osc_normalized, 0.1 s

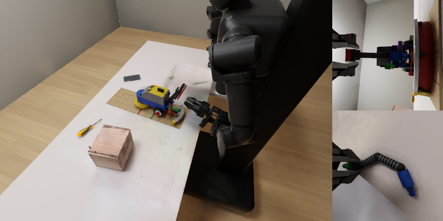R 57 -611 18, -14 21 -97, -86 -52 1, 19. L 155 23 168, 96 -15 24, 15 99 0, 29. Camera 57 743 851, 21 -65 -73, -95 -31 0

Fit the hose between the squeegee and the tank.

[0.002, -0.001, 0.004, 0.000, 0.000, 0.000, 1.00, 0.000, 0.000, 0.000, 0.000, 0.000, 0.000, 0.45]
